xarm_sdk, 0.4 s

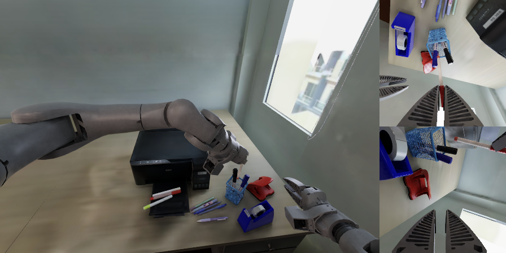R 459 -370 166, 92 -6 -38, 38 21 90, 24. L 512 -187 245, 47 -54 -70, 80 60 8, 10. Base. Camera 46 28 675, 86 -1 -51, -1 -100 0
right.set_servo_cartesian([459.3, -370.1, 165.6, 112.9, 12.8, 91.5])
right.set_gripper_position(168)
left.set_servo_cartesian([511.8, -187.0, 245.2, 173.9, 45.0, 122.4])
left.set_gripper_position(74)
base.move(0.0, 0.0, 0.0)

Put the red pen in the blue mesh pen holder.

right.set_servo_cartesian([459.2, -369.9, 165.4, 112.9, 12.8, 91.5])
right.set_gripper_position(171)
left.set_servo_cartesian([512.9, -185.3, 230.1, 173.0, 44.8, 122.0])
left.set_gripper_position(41)
